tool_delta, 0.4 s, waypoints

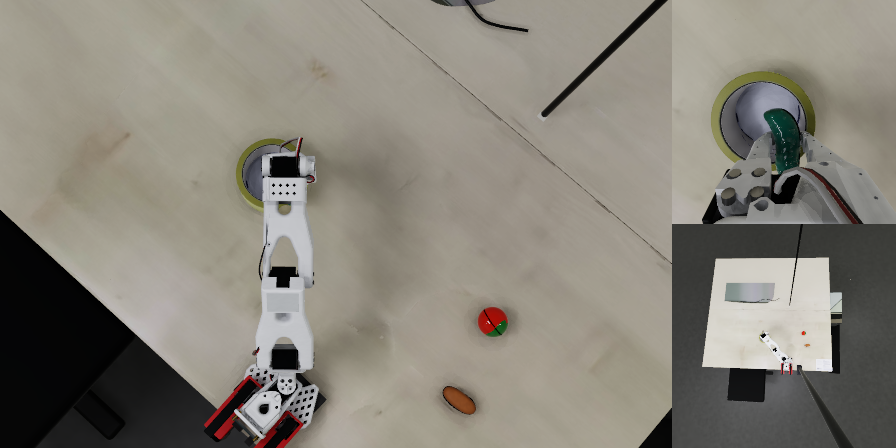R -67 1416 288, 0 99 12, 100 0 7, 21. Camera 1476, 0 99 16, 100 0 0

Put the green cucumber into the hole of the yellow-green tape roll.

R508486492500502496479
